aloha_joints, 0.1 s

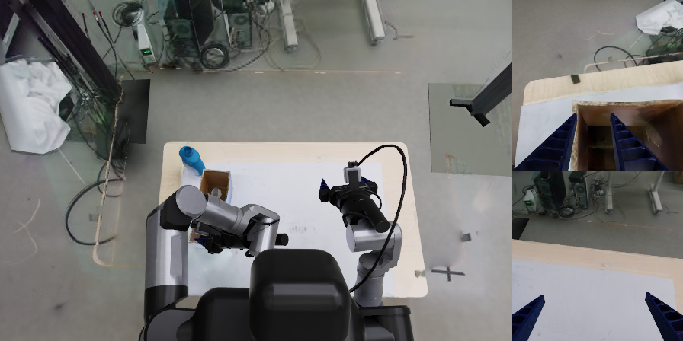R joints -10 -6 -6 -139 -14 87 -93, 434 -212 299, 79 14 -59, 16 -99 -1, 103. L joints -90 28 -108 -103 78 106 -96, 279 235 200, 12 79 -60, 99 -15 0, 38. Camera 57 31 1389, 35 1 -94, 1 -100 -1
[-1.579, 0.480, -1.877, -1.806, 1.355, 1.845, -1.672, 0.37, -0.172, -0.111, -0.103, -2.418, -0.248, 1.526, -1.626, 1.00]

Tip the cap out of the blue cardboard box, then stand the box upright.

[-1.579, 0.459, -1.885, -1.791, 1.377, 1.851, -1.696, 0.36, -0.172, -0.111, -0.103, -2.418, -0.248, 1.526, -1.626, 1.00]
